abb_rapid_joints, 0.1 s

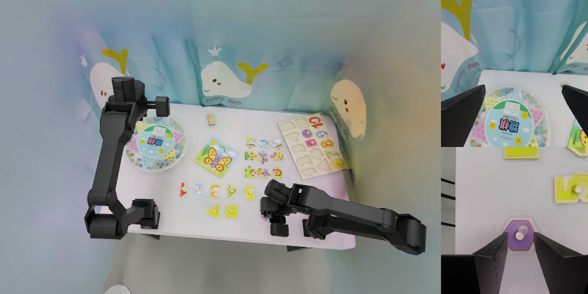R joints 68 51 25 -46 -7 -20, 46 -141 45, 0 33 -94, 100 -2 0, 29. L joints 1 69 75 -44 -1 0, 351 316 299, 78 2 -62, 2 -100 -1, 86. Camera -149 42 953, 46 1 -89, 5 -100 1
T_ROB_R: MoveAbsJ [67.7,50.5,25.3,-46.4,-7.2,-20.1], vmax, fine, tool0;
T_ROB_R: g_MoveTo 28.7;
T_ROB_L: MoveAbsJ [1.1,68.9,74.6,-44.0,-0.7,0.0], vmax, fine, tool0;
T_ROB_L: g_MoveTo 86.0;

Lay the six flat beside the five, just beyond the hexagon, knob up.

T_ROB_R: MoveAbsJ [65.8,51.5,26.0,-46.3,-6.9,-22.3], vmax, fine, tool0;
T_ROB_R: g_MoveTo 28.3;
